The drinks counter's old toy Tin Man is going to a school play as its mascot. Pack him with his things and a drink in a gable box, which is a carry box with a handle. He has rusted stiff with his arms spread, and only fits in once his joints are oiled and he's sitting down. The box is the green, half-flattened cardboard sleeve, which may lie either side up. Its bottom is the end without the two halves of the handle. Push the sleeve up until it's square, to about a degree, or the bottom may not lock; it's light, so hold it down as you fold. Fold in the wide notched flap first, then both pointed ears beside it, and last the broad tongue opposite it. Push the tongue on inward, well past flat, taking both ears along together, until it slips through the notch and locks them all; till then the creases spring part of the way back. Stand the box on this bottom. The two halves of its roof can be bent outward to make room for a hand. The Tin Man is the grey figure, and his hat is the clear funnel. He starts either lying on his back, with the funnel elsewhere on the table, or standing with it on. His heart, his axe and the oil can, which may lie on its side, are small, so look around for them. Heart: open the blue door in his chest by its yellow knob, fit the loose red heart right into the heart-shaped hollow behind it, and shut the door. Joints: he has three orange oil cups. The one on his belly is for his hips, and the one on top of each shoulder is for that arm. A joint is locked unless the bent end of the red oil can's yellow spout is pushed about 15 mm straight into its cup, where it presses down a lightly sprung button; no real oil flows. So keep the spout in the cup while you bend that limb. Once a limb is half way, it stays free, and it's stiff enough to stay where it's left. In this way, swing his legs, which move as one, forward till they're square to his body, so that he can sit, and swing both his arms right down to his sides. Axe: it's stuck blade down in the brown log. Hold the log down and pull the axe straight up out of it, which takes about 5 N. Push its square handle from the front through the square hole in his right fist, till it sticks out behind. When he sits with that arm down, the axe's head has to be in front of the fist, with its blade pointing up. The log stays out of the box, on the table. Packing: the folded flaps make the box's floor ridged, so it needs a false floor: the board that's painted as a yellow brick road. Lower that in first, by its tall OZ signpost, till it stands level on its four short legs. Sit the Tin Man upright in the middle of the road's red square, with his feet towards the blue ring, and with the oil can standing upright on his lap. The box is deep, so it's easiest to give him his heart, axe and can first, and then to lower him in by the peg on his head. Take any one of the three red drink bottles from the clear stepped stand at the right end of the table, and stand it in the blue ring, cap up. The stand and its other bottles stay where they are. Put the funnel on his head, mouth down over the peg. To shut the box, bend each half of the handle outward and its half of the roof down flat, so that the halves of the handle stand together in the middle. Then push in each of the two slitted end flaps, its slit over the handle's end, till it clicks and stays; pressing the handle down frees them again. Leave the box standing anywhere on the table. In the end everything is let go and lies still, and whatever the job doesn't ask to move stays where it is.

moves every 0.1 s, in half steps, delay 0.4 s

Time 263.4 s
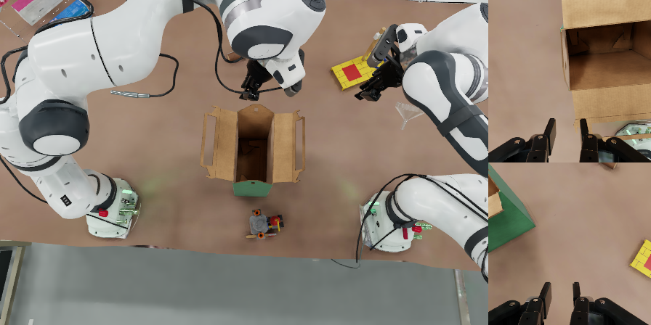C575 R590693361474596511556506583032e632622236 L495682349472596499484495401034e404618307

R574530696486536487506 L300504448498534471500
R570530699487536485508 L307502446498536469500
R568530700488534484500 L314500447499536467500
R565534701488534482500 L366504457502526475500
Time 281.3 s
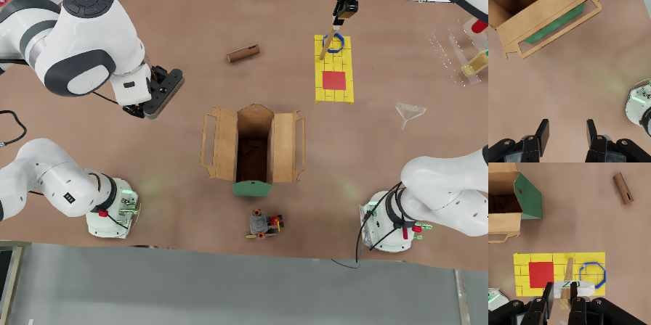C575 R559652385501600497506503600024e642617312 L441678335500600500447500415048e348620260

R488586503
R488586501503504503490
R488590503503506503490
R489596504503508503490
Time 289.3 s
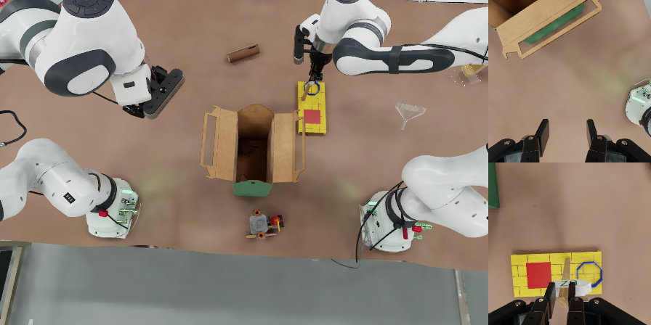C575 R561728391501600500506500600013e652624322 L441678335500600500447500415048e348620260

R500498496
R500498496
R500498496
R502498496
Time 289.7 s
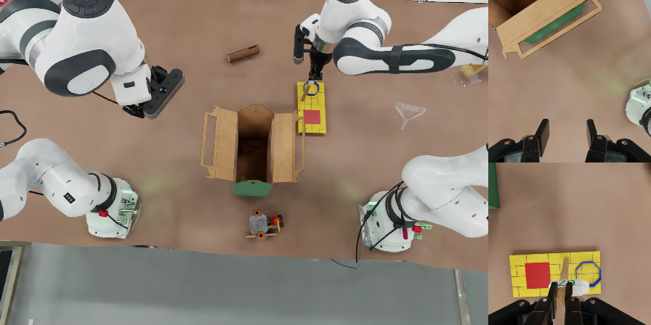C575 R561728391500600500506500600013e653624322 L441678335500600500447500415048e348620260

R502498496
R502498496
R502498496
R502498496
R502498496
R503498497
R503498497
R504498500
R504498500
R504498500
R504500500
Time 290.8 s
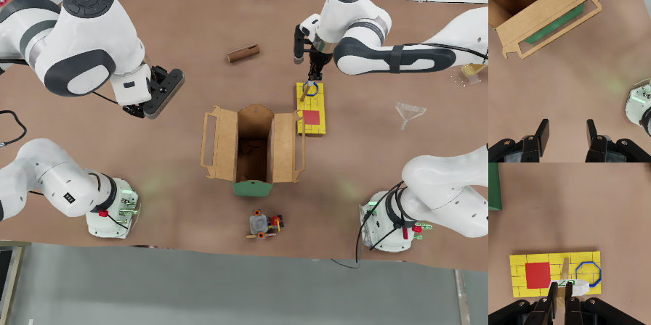C575 R560728390500600500505500600013e653625322 L441678335500600500447500415048e348620260

R504500500
R504500500
R504500500
R504500500
R504500500
R504500502
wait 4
R503448503
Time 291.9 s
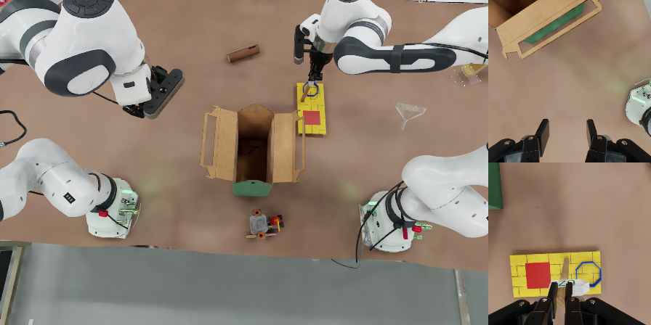C575 R561728390500600499505501600013e654625322 L441678335500600500447500415048e348620260

R502398505
R502354505
R499334502
R499332497
R498334495
R496336494
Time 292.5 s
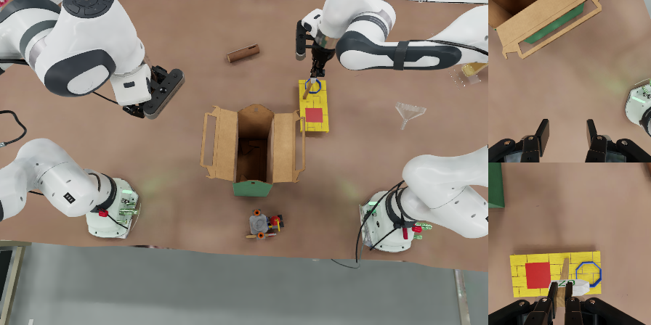C575 R562717391501600500504500600013e655624320 L441678335500600500447500415048e348620260

R494336493
R494334493503502499490
R494332493505502498490
R487332490512502499490
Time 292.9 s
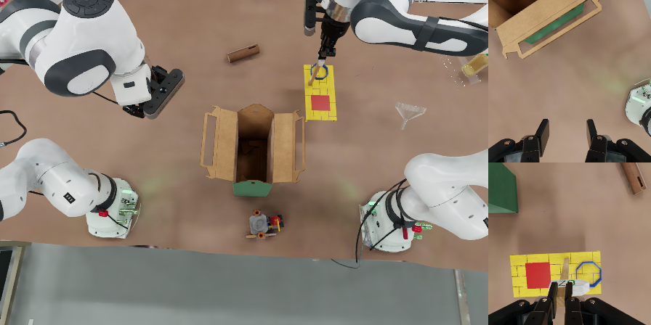C575 R562692391500600500504500600013e656622316 L441678335500600500447500415048e348620260

R482330486514502497490
R461342465517502496490
R443352447519502497490
R419382421519502495490
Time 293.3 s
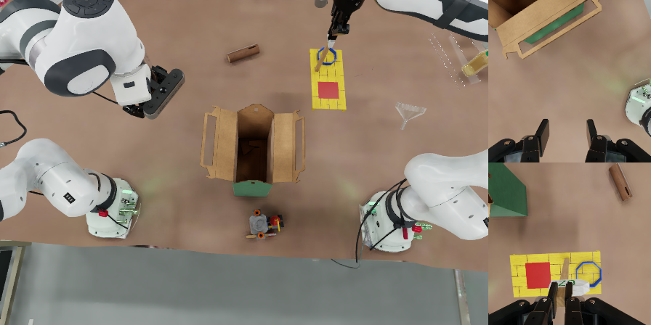C575 R562667390499600502505498600013e652619313 L441678335500600500447500415048e348620260

R403408403519506495490
R393434390519508495490
R390448387519508495490
R390456387519508497490
